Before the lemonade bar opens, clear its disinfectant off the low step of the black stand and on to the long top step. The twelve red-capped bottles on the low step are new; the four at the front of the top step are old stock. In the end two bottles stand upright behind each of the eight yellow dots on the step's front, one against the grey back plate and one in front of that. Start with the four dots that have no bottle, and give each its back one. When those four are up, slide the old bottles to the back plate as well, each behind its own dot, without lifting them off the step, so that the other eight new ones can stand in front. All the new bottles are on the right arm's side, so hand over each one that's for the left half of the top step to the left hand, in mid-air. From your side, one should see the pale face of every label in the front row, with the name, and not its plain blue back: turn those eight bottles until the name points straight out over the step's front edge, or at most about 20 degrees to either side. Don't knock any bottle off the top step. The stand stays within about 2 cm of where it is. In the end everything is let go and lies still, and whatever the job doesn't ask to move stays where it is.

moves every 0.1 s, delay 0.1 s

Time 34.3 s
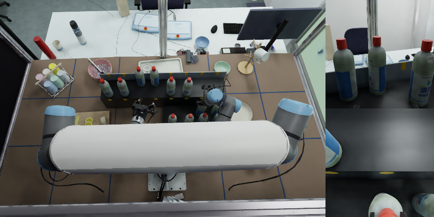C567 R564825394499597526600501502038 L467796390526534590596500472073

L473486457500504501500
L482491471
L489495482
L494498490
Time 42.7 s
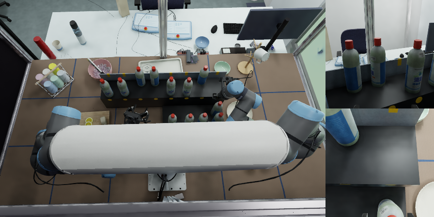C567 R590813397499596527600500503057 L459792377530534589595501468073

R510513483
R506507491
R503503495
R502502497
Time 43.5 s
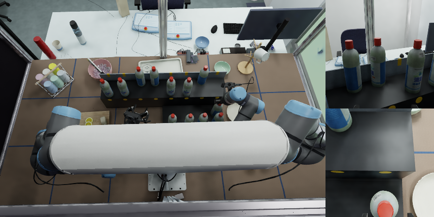C567 R593816393499596526600500503057 L459792377530534589595501468073

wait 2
R500506504
R500512507
R500521507
R500528507
R500528505
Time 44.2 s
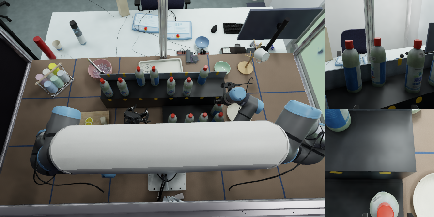C567 R593818394499596526600500503057 L459792377530534589595501468073

R501526503
R501519502
R501512501
R501507501
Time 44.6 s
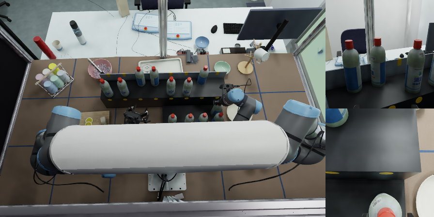C567 R593825395499596526600500503057 L459792377530534589595501468073

R501504500
R501502500
hold
hold
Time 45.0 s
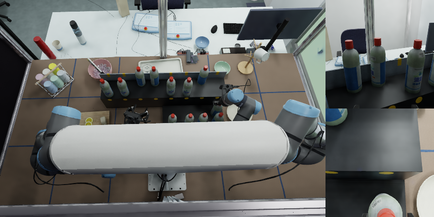C567 R593825395499596526600500503057 L459792377530534589595501468073

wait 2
R500500500499500500460
R500499500500500500460
R500499500500500500460
hold
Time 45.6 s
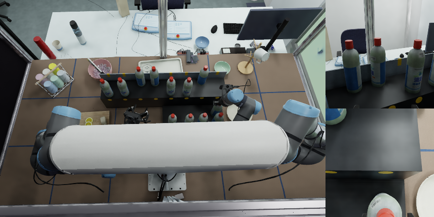C567 R593826394499597526600500503052 L459792377530534589595501468073

R500498501500500500460
R500498501500500500460
R499498501500500500460
R499499500500500500460
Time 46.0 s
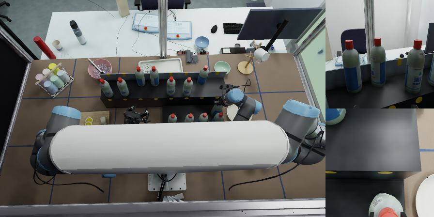C567 R593825395500597526600500502039 L459792377530534589595501468073

hold
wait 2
R500490500
R500480500
R500457500
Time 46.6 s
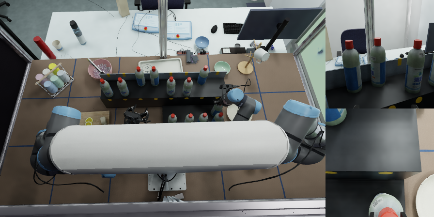C567 R593825395499597526600500503039 L459792377530534589595501468073

R501438500
R501418500
R502405500
R502404504
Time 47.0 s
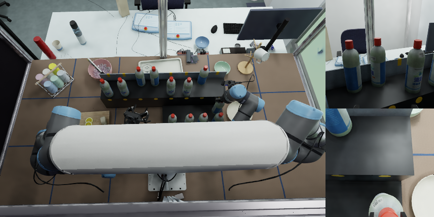C567 R593811395500597526600500503039 L459792377530534589595501468073

R503408508
R503424520
R502438531
R502460552
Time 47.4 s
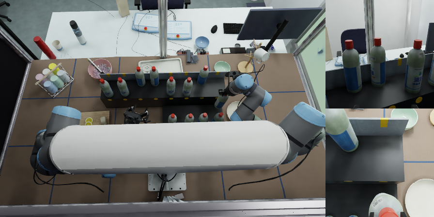C567 R593789397500597526600500503039 L459792377530534589595501468073

R501477570
R501491587
R501501598
R501505597
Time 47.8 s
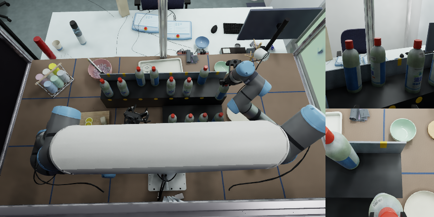C567 R593782412500597526600500503039 L459792377530534589595501468073

R501507592
R502506576
R501505562
R501504542
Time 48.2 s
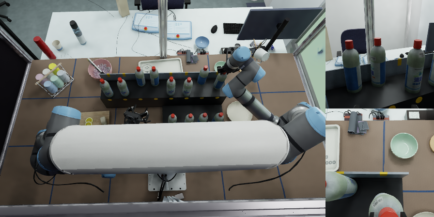C567 R592784434500597526600500502039 L459792377530534589595501468073

R501502526
R501501514
R501501507
R501500504
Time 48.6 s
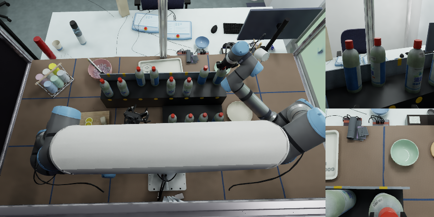C567 R592785441500597526600500502039 L459792377530534589595501468073

R500500503
R500500502
hold
hold
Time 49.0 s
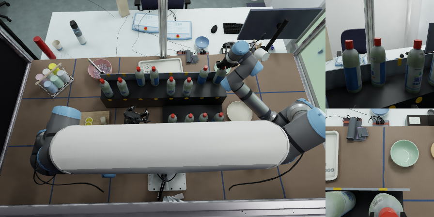C567 R592785442500597526600500502039 L459792377530534589595501468073

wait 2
R500504501
R500508503
R500509504
R500510504
R501509503
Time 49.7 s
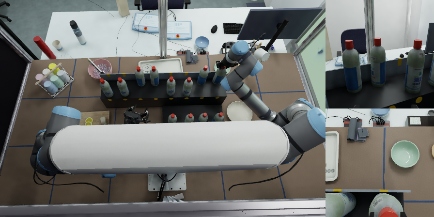C567 R592785443499596526600500503039 L459792377530534589595501468073

R501506502
R501505500
R501503500
R501503499
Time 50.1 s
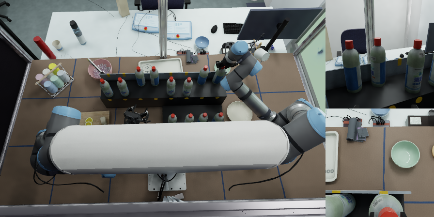C567 R592787444499596526600500503039 L459792377530534589595501468073

R501502499
R500502499
hold
hold
hold
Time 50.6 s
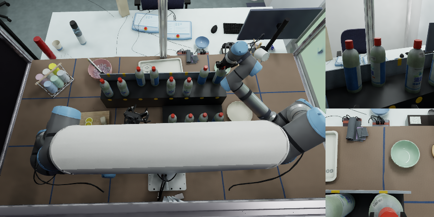C567 R592787444499597526600500503039 L459792377530534589595501468073

hold
hold
R500499500500500500518 L492503503500500500463
R500498500500500500518 L485507507500499500463
R500498500500500500518 L469515515500497499463
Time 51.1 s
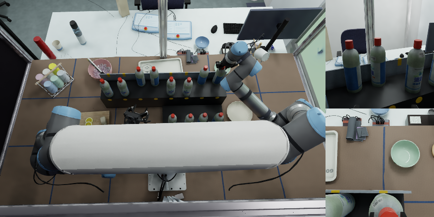C567 R592787444500597526600500502039 L458792377530534589595501468073

R500497500500500500518 L455522522500495500490
R499488499500500501517 L439530530500491500478
R499480498 L426536535500488500493
R493472491 L417539539500486500500
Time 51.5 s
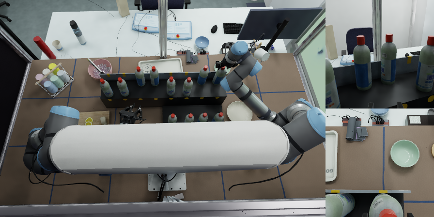C567 R592786443499597526600500502057 L447797383526534590596500473037

R488466485 L412542542500484500500
R478474471501500500500 L409543543500484500500
R469483460503500500500 L408543544500483500500
R457497444508500500500 L410542543500484500500
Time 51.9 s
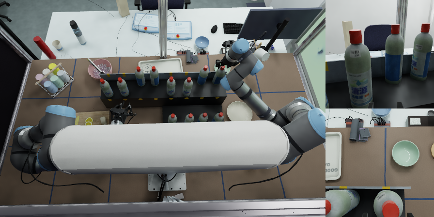C567 R589779439499596526600500502057 L426808392514534593599500485037

R447509432512500500500 L412541542500484500500
R440519423516500500500 L420537537500487500500
R435524418519500500500 L428534533500489500500
R432532424521500501500 L442527527500492500500
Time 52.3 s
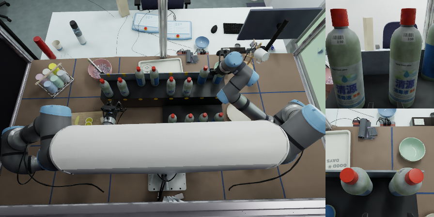C567 R578781425500594534600500502057 L408816400503534594600500496037

R430539430521500501500 L453522522500495500500
R429550446522500502500 L468515515500497500500
R429560460521500502500 L480509509
R431570478522500502500 L488505505
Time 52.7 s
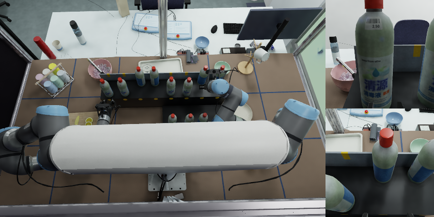C567 R562791408500586550600499502057 L396822406499534594600500501037

R433578492521500501500 L494503502
R441578502519500501500 L497501501
R447576508516500500500 L498501500
R458564509511500500500
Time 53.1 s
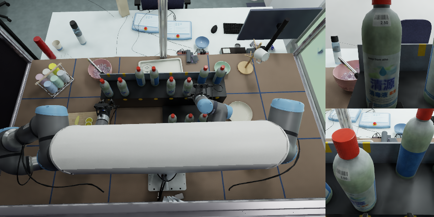C567 R546808405498576565600500502057 L394823407498534594600500502037

R465553509507500500500
R477537506504500500500
R485523504
R492513502
